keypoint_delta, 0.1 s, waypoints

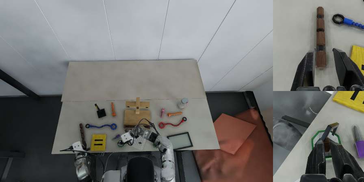R -89 1065 121, -68 61 -42, -52 0 85, 9. L -364 1052 127, -26 57 78, 95 -1 32, 22. Camera 1104, 1 90 44, 100 -1 0

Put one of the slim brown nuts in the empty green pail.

R501501500502499493494499507 L500500500495500499504501502
